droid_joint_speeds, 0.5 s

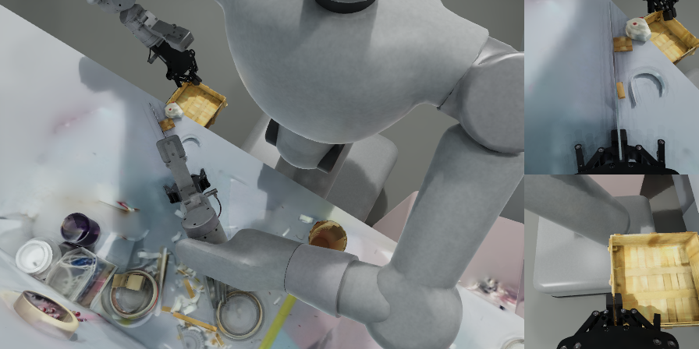R joints -69 36 22 -88 -11 -51 57, -43 -320 -44, 3 70 -71, 100 -3 0, 2. L joints -57 5 105 -78 -30 14 -39, 193 -188 12, -38 -57 -73, -83 56 -1, 2. Camera 356 102 952, -26 -15 -95, -50 86 0

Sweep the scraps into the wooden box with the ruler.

[0.00, 0.00, 0.00, 0.00, 0.00, 0.00, -0.01, 1.00, 0.00, 0.05, 0.04, -0.10, 0.03, -0.02, 0.00, 1.00]
